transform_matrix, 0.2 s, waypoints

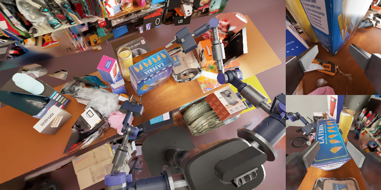R 659 -158 436, 4 86 -50, 100 -5 0, 60. L 517 153 167, 65 -54 -53, -64 -77 -1, 69. Camera 156 256 1472, 27 -12 -96, -40 -92 0
right matrix: 0.027 0.999 0.040 0.659 0.504 -0.048 0.862 -0.158 0.863 -0.003 -0.505 0.436; gripper: 0.060
left matrix: 0.400 -0.642 0.655 0.517 -0.342 -0.767 -0.543 0.153 0.850 -0.007 -0.526 0.167; gripper: 0.069

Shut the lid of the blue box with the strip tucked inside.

done
